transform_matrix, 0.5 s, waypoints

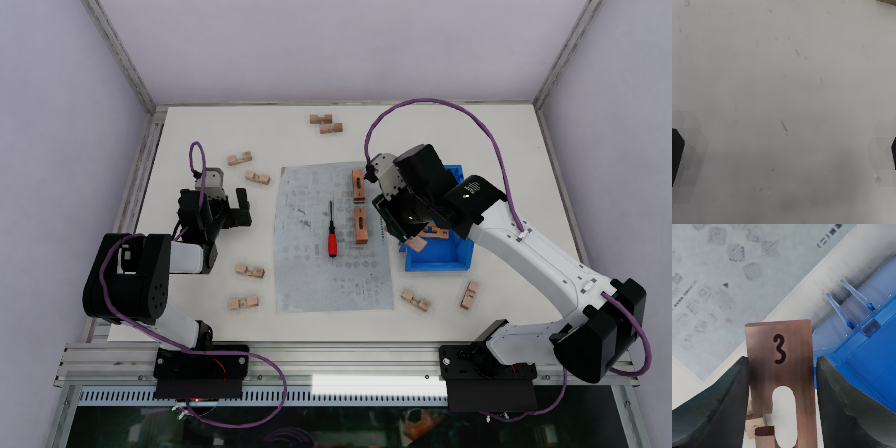R 236 -104 196, 41 42 -81, 73 -69 2, 28. L 379 286 47, 92 -6 -38, -5 -100 4, 87. Camera -173 1 948, 48 2 -88, 1 -100 -2
right matrix: 0.548 0.728 0.413 0.236 0.598 -0.686 0.415 -0.104 0.585 0.019 -0.811 0.196; gripper: 0.028
left matrix: 0.384 -0.050 0.922 0.379 0.016 -0.998 -0.061 0.286 0.923 0.039 -0.382 0.047; gripper: 0.087

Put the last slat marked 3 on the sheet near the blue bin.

right matrix: 0.763 0.099 0.638 0.239 0.065 -0.995 0.078 -0.048 0.643 -0.018 -0.766 0.087; gripper: 0.000
left matrix: 0.383 -0.051 0.922 0.379 0.017 -0.998 -0.063 0.286 0.923 0.040 -0.382 0.047
